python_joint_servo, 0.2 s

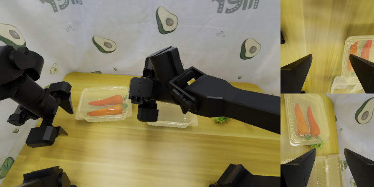R joints 40 72 45 -11 1 -53, 289 6 157, 62 49 -61, 75 -15 64, 53. L joints 12 69 55 -76 13 -79, 182 230 121, 5 -21 -98, 100 3 5, 70. Camera -48 6 530, 64 0 -76, 0 -100 0
right.servo_j([0.700, 1.251, 0.779, -0.185, 0.019, -0.930])
right.gripper.move(0.053)
left.servo_j([0.212, 1.203, 0.960, -1.322, 0.219, -1.386])
left.gripper.move(0.070)

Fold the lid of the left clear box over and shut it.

right.servo_j([0.691, 1.222, 0.791, -0.215, 0.014, -0.938])
right.gripper.move(0.051)
